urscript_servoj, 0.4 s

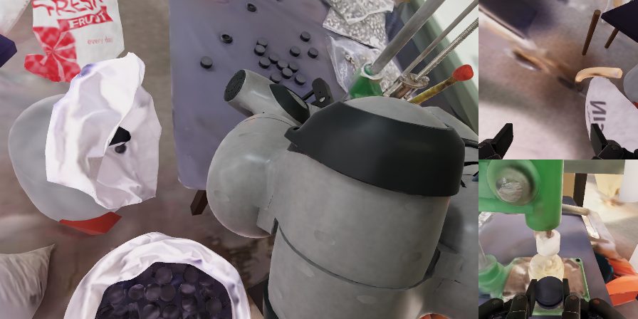R joints -87 -64 121 -157 24 131 114, 212 -639 68, -45 -78 -44, -87 50 2, 33. L joints 8 -63 5 -163 -1 127 12, 349 534 395, 47 0 -89, -1 -100 0, 89. Camera 84 5 690, 26 -50 -82, -56 -77 29
servoj([-1.5177, -1.1180, 2.1073, -2.7457, 0.4256, 2.2811, 1.9857]) # right
rq_move(161) # right
servoj([0.1347, -1.0926, 0.0833, -2.8424, -0.0212, 2.2190, 0.2015]) # left
rq_move(0) # left

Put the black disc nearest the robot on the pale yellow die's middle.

servoj([-1.5161, -1.1377, 2.1050, -2.7380, 0.4204, 2.2739, 1.9883]) # right
rq_move(255) # right
